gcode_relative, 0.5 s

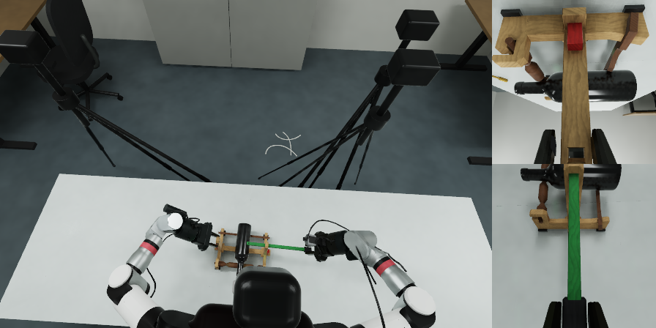R 346 -242 193, 3 69 -72, 100 -4 0, 23. L 361 176 168, -2 -58 -82, 100 -4 0, 28. Camera 72 29 1395, 50 2 -87, 7 -100 1

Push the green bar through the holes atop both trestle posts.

T1 G91 G1 X1.5 Y47.1 Z-0.7 A0.0 B0.0 C0.0 S0.0
T2 G91 G1 X0.0 Y0.0 Z0.0 A0.0 B0.0 C0.0 S0.1
